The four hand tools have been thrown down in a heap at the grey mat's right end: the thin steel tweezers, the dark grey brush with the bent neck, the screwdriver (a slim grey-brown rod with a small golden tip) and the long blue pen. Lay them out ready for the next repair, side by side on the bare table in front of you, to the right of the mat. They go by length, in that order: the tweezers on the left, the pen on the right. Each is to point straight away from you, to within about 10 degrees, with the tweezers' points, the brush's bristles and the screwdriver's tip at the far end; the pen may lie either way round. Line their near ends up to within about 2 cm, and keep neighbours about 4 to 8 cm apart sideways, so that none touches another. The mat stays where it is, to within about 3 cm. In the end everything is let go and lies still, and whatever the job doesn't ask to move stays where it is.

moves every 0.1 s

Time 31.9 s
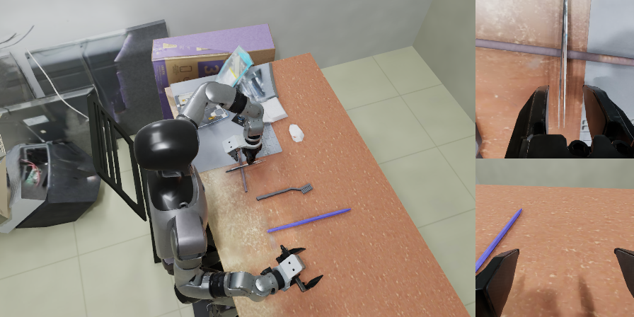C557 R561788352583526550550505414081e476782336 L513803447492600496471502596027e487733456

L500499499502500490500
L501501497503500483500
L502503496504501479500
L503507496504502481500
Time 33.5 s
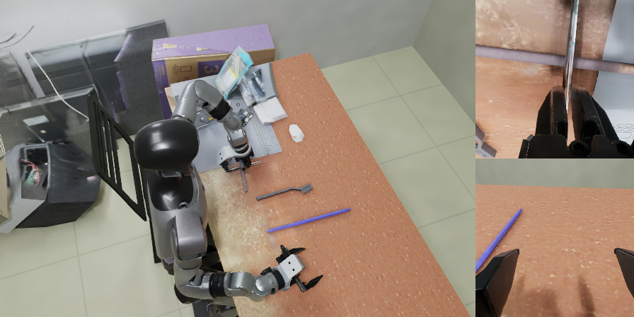C557 R561788352583526550550505414081e476782336 L513812446521598501473505596006e477736460

L498502499500500501495
L499496499
L498491499
L498482499
L498477498
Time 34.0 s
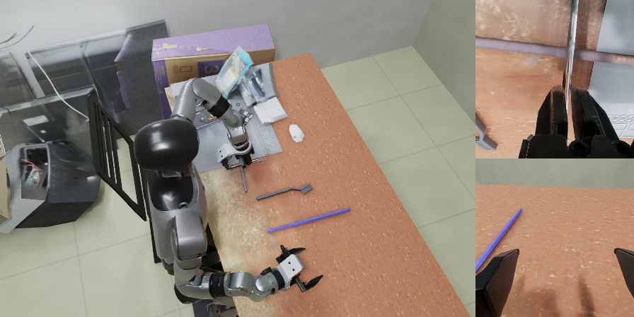C557 R561788352583526550550505414081e476782336 L513807447521598502473504596006e476734461

L498483497
L498493496
L498499496
L499499497
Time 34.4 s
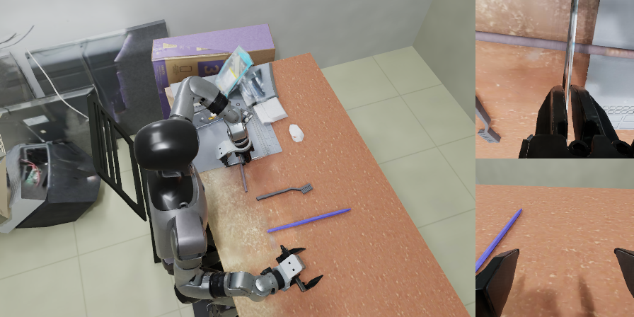C557 R561788352583526550550505414081e476782336 L513805446521598502473504596006e475733461

L500499497
L500499498
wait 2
L509498494499499501495
L518497490498499502495
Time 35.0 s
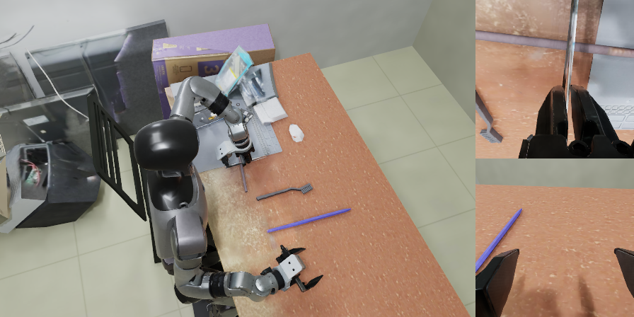C557 R561788352583526550550505414081e476782336 L513804446520598501473504596006e475733461

L528497485498499505495
L532497483498499506495
L532498482498499506495
L530502484498498506495
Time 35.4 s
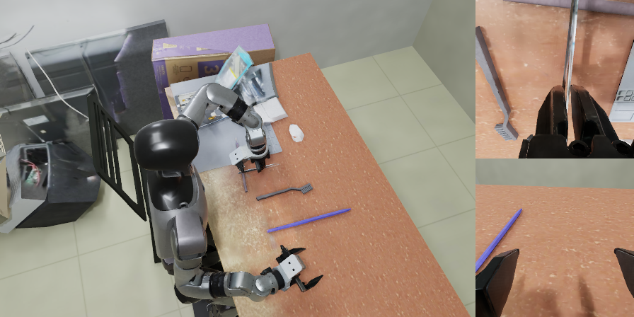C557 R561788352583526550550505414081e476782336 L525804438513599499474504597006e489735455

L528505486499498506495
L524504489500498505495
L518507494500497504495
L513509496500497503495
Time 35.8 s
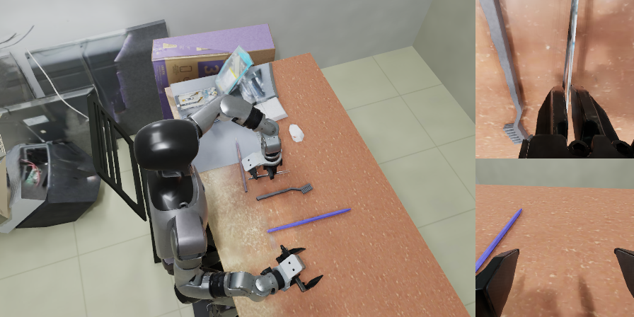C557 R561788352583526550550505414081e476782336 L533807434507600499474502596006e498738447

L511510497
L506506499
L503506501
L501507501
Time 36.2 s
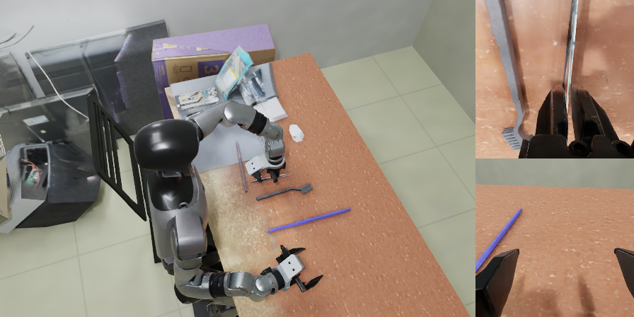C557 R561788352583526550550505414081e476782336 L535809433505600499472503596005e501740444

L502508502
L502507502
L502507502
L502508502
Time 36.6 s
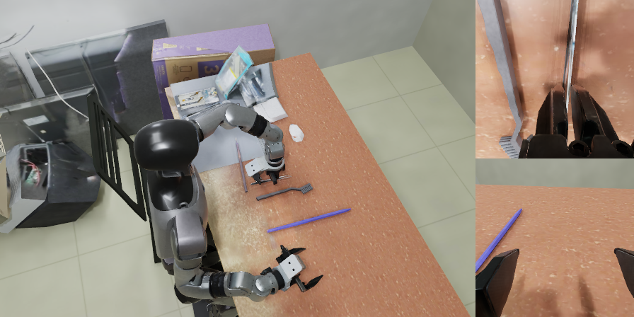C557 R561788352583526550550505414081e476782336 L534813433505600498472503596005e501742443

L502506502
L502502502
L502500502
L501500501
L501500501
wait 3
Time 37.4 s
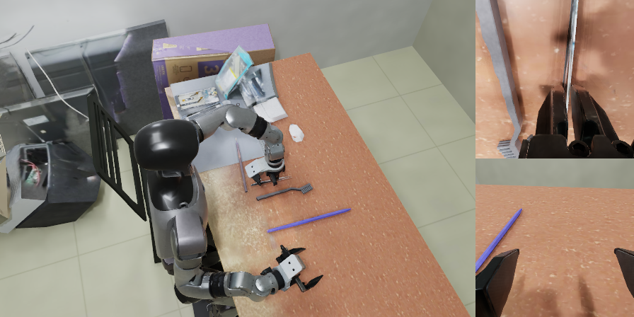C557 R561788352583526550550505414081e476782336 L534814433505600498472503596005e502743443

L501500501501501500523
L501499501501501500523
L502499501501500500517
L502499501
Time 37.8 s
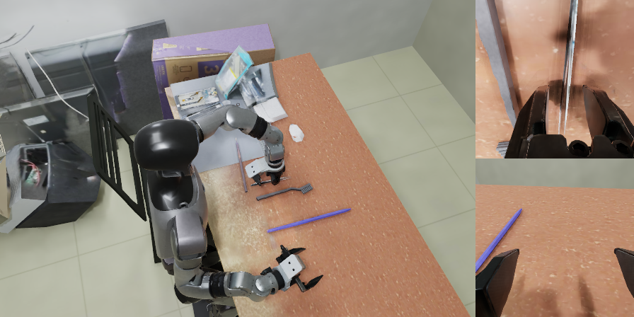C557 R561788352583526550550505414081e476782336 L535814433505600499472502596027e502743443

L502499501
hold
hold
L501489501
L501479501
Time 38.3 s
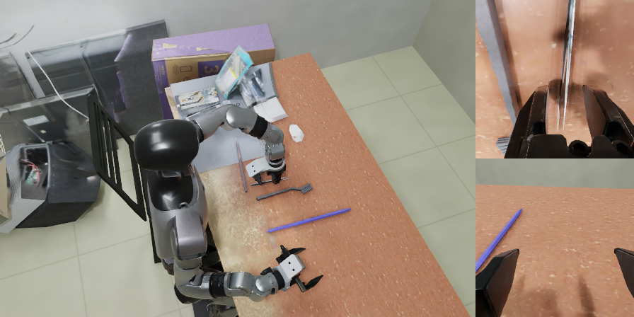C557 R561788352583526550550505414081e476782336 L535812434506600500472501596027e501742443

L498476499499497500500
L495479498498493500500
L492484499498486499500
L491487500498481498500
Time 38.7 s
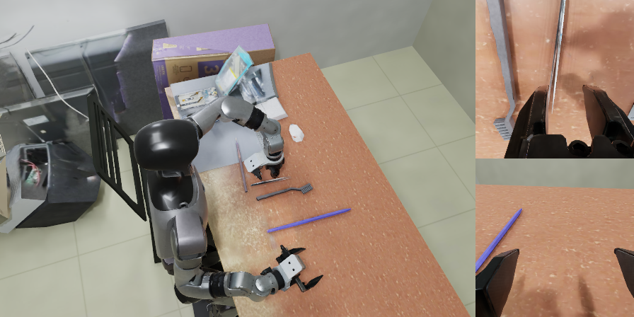C557 R561788352583526550550505414081e476782336 L533806435506600501462501593027e498738447

L490491500499478498500
L491492500499478498500
L491493501499477498500
L490494501499477498500
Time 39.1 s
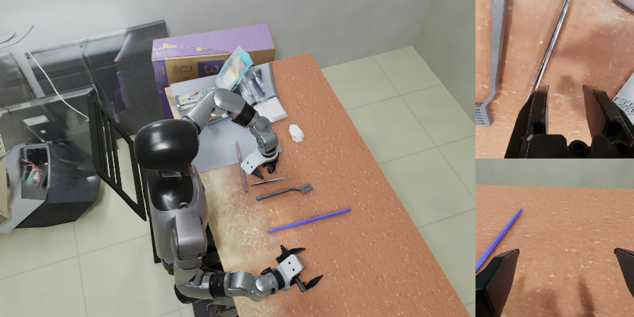C557 R561788352583526550550505414081e476782336 L529803437507600504439501579027e493736452

L489495501499477499500
L488496501499477499500
L487497502499477499500e486505509
L487498502500477499500e486506509
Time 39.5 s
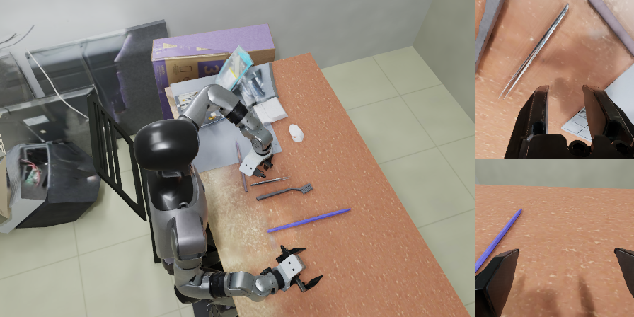C557 R561788352583526550550505414081e476782336 L525803439507600506421501562027e489735455

L488498502500477498500
L489496502501477498500
L486499503501477499500
L485500503501477499500
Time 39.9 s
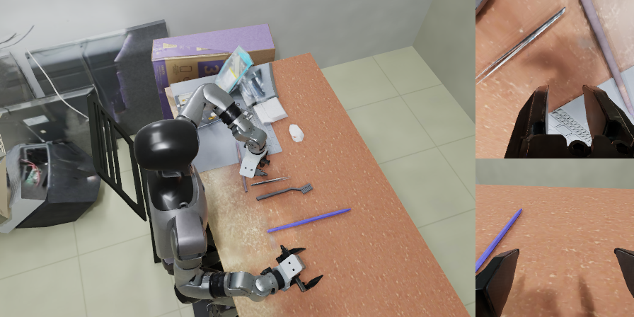C557 R561788352583526550550505414081e476782336 L520802440506599511406501535027e485736457

L484501504501477499500
L484502503501477499500
L485502503501478499500
L486502503501481500500
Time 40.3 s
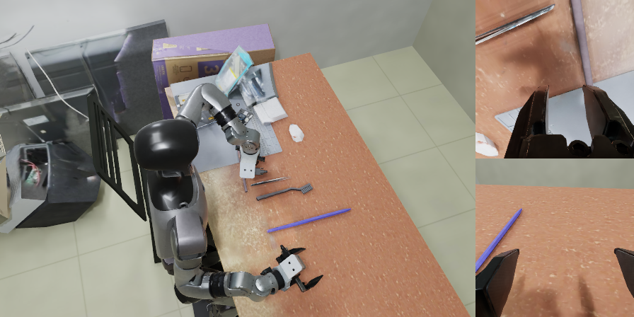C557 R561788352583526550550505414081e476782336 L515803441503599514401501512027e483737458

L489501503501484500500
L491501502501487500500
L491502501501488500500
L491502501500489500500
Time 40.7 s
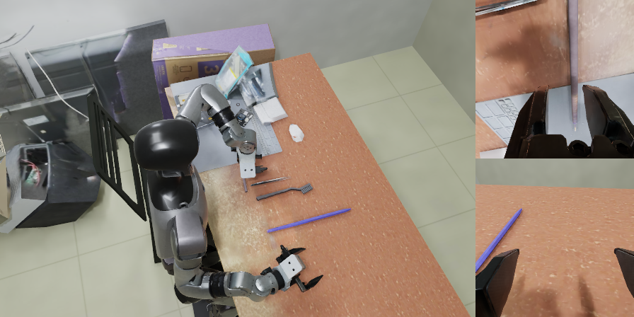C557 R561788352583526550550505414081e476782336 L512804443500599516400501494027e483738458

L493501500500492499500
L495501499500494499500
L495501500500493500500
L496501500500495500500
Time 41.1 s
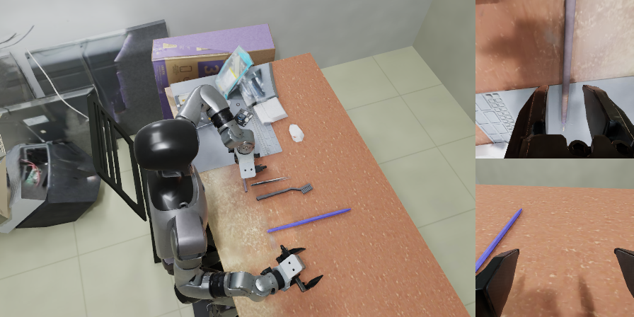C557 R561788352583526550550505414081e476782336 L510804443498598517401501485027e482739459

L498500498
L499500498
L499500497
L500500497
L500501498
L500501498
L500500498
L499500498
L500501498
L500501498
L500500498
L500500498
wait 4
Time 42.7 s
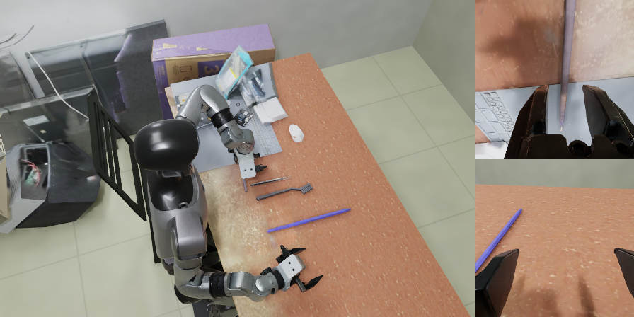C557 R561788352583526550550505414081e476782336 L509804443498598517402501483027e482740459

hold
hold
hold
L499506499
